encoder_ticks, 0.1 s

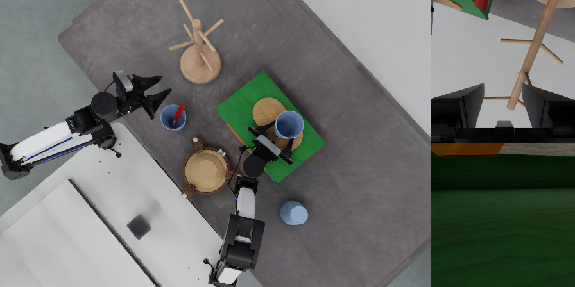R joints 36 114 48 64 27 0, 459 -76 139, 99 14 -5, -14 99 -1, 64. L joints -15 19 21 -10 -5 -19, 253 251 227, 97 -18 -16, 11 94 -33, 51. Camera 176 -70 1286, 7 9 -99, 75 -66 0
2452,3342,2599,2776,2360,2048,64,1883,2264,2289,1938,1996,1826,51

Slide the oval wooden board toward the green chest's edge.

2452,3342,2599,2776,2360,2048,52,1825,2381,2354,1950,1969,1835,50
